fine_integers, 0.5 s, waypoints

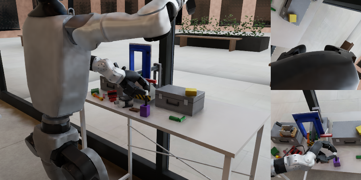R 354 -238 414, 66 14 -74, 59 52 62, 40, tips -26 62 129, -27 110 126, -56 47 56. L 297 -98 99, 1 -88 -47, 100 4 -6, 13, tips 10 68 123, 7 85 128, 44 34 51. Camera -389 -638 381, 72 62 -30, 65 -76 0
35446,-23789,41446,11561,22236,6169,3990,-2610,6167,12944,-2736,11048,12644,-5630,4719,5603,29709,-9826,9947,15008,16266,-9679,1335,953,6822,12302,716,8545,12766,4381,3411,5141

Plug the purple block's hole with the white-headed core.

35447,-23796,41445,11545,22235,6176,4610,-2606,6194,12942,-2713,10963,12632,-5629,4719,5602,29875,-10219,10031,14935,16027,-9696,0,956,6815,12304,721,8568,12774,4380,3411,5139
